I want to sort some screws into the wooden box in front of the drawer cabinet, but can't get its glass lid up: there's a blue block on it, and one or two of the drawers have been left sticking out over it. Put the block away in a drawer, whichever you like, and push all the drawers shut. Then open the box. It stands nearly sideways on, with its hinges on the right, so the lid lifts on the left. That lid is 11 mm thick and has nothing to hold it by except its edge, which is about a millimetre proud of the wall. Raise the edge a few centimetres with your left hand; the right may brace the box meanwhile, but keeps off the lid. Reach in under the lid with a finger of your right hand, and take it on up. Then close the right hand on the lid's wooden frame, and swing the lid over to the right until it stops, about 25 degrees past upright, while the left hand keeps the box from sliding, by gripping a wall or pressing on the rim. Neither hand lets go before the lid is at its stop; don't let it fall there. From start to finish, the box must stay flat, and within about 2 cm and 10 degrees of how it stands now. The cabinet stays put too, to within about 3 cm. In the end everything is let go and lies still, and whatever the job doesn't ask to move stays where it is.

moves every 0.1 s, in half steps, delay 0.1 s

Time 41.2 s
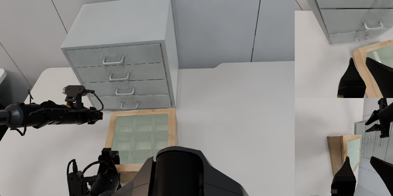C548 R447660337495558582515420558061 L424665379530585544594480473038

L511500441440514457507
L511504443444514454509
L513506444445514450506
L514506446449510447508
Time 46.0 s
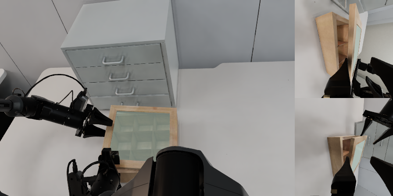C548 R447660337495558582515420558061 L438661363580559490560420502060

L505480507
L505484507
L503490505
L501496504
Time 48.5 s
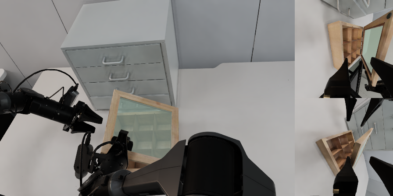C548 R457648343498560580548430554056 L429657364570571493571430497060

R583450498490546543492 L492542500509494564494
R583460496490548543494 L496540501511494563494
R576472495490550543492 L496538503511492565494
R572480494492550542494 L495536505513492565500
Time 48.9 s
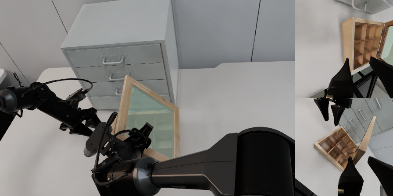C548 R469640341501565576575449542046 L428663362541591496591459495054

R566486493492550542492 L511540506514492562494
R562490492494550542495 L527546503514492560495
R551496492496542533495 L533560504512492549500
R542500494497536527500 L531570504509494535500
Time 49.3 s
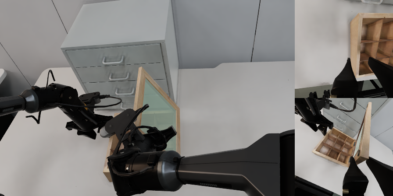C548 R480637339505569572594472521037 L432668361508600503600492495047

R528502497497522515500 L516572507504496522500
R516504499499512506500 L507570513502498510500
R510506500 L503548514
R508506500 L502528510
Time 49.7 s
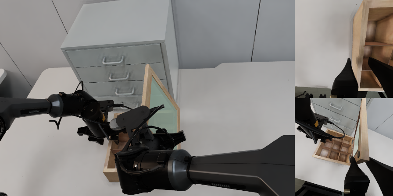C548 R483636338506570571598481510035 L435678361496600504600504497047

R508506500 L497516507
R506504501 L495514505
R504504501 L495514505
R502502502 L495514505
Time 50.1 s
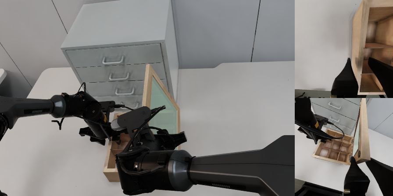C548 R484637338507570571598481509035 L435679362496600504600504497047

L495510503
L496508501
L498504498
L497504496
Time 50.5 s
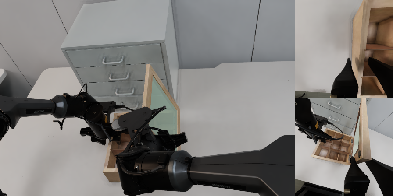C548 R484637338507570571598481509035 L435680362496600505600504497047

L497502496
hold
hold
hold
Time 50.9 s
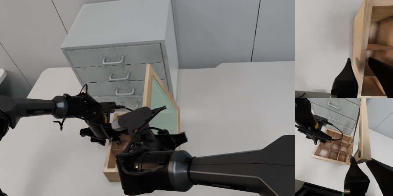C548 R484637338507570571598481509035 L435680362496600505600505497047

R502500502 L500500500500500502495
R504500501 L500500500500500502495
R504500501500500500495 L500500500500500500490
R502498500498500500495 L502500500500500500490
R502498500498498500490 L502500500500502500490
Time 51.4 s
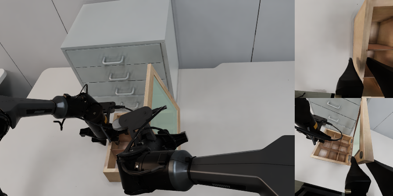C548 R485637339508570571598480508032 L435680362495600505600505497037

R500498500500498500490 L502500500500502500490
R500498498500498502490 L502500500500500500490
R498500498498498500490 L502500500500500500490
R498500498498498500490 L502500500500500500490
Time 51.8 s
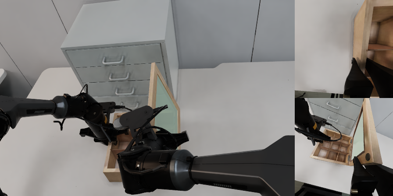C548 R485637339508570571598481508018 L435680362495600505600505497022

R498500498500498500492 L502498500500500500490
R496500499500498500493 L502498500500500500492
R496500499500498500495 L500498500500500500494
R496500499500498500505 L498498500500500500495
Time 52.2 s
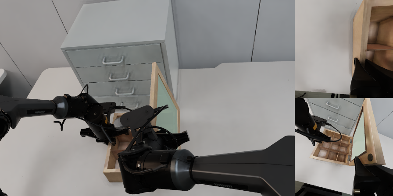C548 R485637339508570571598481508015 L435680362495600505600505497012

L498498500500500500495
R512498498500510510500 L498498500500500500505
R528498497500520520500 L500498502
R554498495500526539500 L500500502
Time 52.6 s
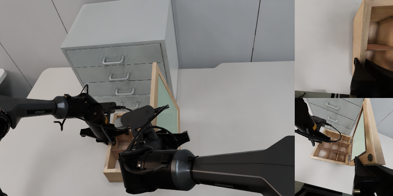C548 R486637339508570571598483506014 L435680362495600505600505497012

R570500494500528551500
R580508492500522559500
R580514492500514561505
R570518492501508557500
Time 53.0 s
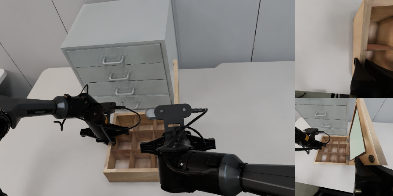C548 R499637338498571571599510493012 L435680362495600505600505497012

R560520492502504551500
R544518493500504539500
R532516496500504529500
R520514496498504521500
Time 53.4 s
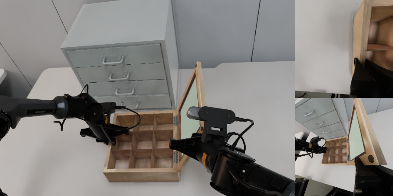C548 R508641337482567572593537490011 L435680362495600505600505497012

R516512497497504517500
R507508496498504511500
R504506497497504507500
R504508497497504505505
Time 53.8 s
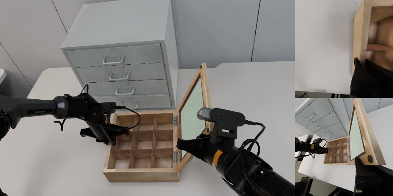C548 R510642337477565572590543490011 L435680362495600505600505496012

R504508497496504503500
R504508497497504505500
R504508497497504505500
R504506497496504503500
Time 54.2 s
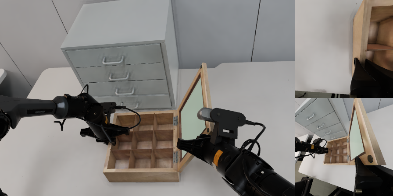C548 R510642337476565572590543490011 L435680362495600505600505496012

R504506497
R504506497496504503500
R504506497496504503500
R502506498
R502506498
R504504499
R502504498
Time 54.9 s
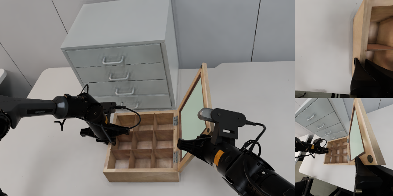C548 R510642337476565572589544490011 L435680362495600505600505496012

R502504500
R502504500
R502504498
hold
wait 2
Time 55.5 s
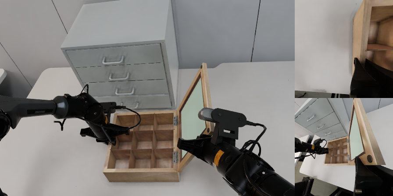C548 R510642337476565572589544489011 L435680362495600505600505496012

R502502500498502500524 L500500498500500500524
R500502500498500500524 L500500498500500500524
R498496500503494495514 L498500498500500500514
R491484506509488494500
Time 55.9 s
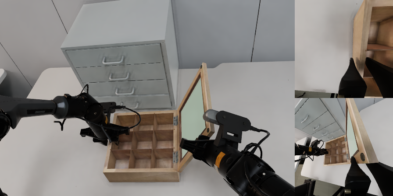C548 R512644335478568570586547481034 L435680362495600505600505498034

R491484508511488494500
R491484508509490494500
R491484508508494498500
R498472492508498498507 L500478498
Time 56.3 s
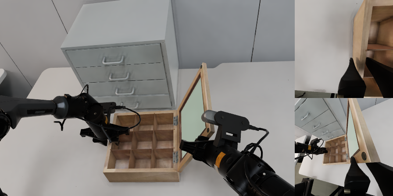C548 R512644335478568570588544485034 L435680362495600505600505497035

R506460476508500500507 L499454496
R514460467508504500507 L498428492500502500507
R520468466508508498500 L500410492500502500508
R519476474508510498500 L502414491500500500506
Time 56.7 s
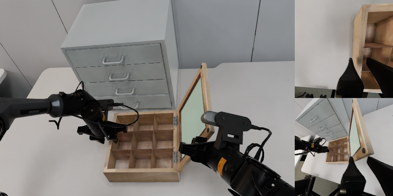C548 R511638332476563574589545490043 L434674362495600506600505497040

R521480484510514500500 L502424491
R518482490510514500500 L504452491
R519484492510514500500 L505472493
R519488494508512500500 L505484497
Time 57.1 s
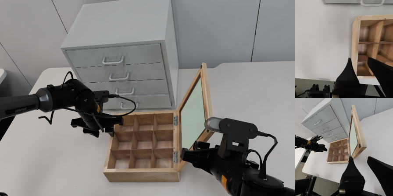C548 R512634328478559577589545491044 L434665361494600506600506498044

R518490496506512501500 L505486497
R516492499506510499500 L508486498
R515496503504508499500 L506488499
R511496504502506500500 L504494499
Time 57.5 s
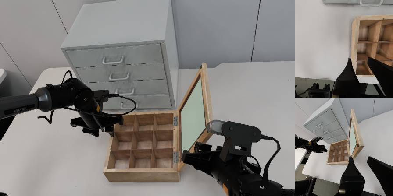C548 R513633327479557579588546490044 L435663361495600506600506498044

R509498504502506500500
R509498504502506500500
R509498504502506500500
R507500503
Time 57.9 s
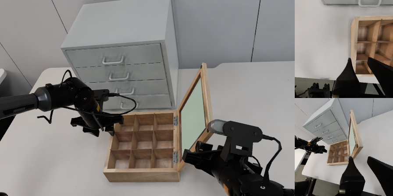C548 R514633327480557580588546489044 L435663361495600506600505498044

R504500501
hold
hold
hold
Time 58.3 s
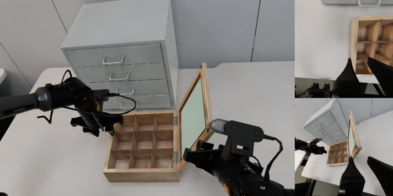C548 R514632327481556580588546489044 L435663361495600506600505498044

hold
hold
hold
hold
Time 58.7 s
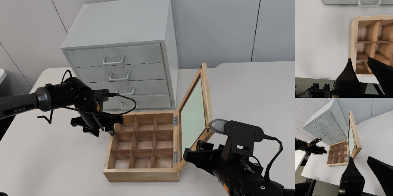C548 R514632327481556580588546489044 L435663361495600506600505498044

hold
hold
hold
hold
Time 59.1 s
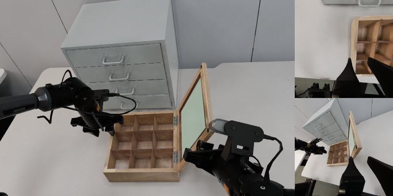C548 R514633327481556580588546489044 L435663361495600506600505498044

hold
hold
hold
hold
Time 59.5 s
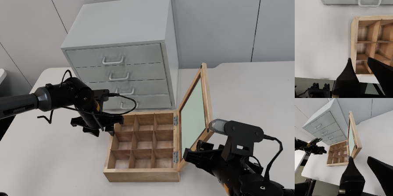C548 R514633327481556580588546489044 L435663361495600506600505498044

done
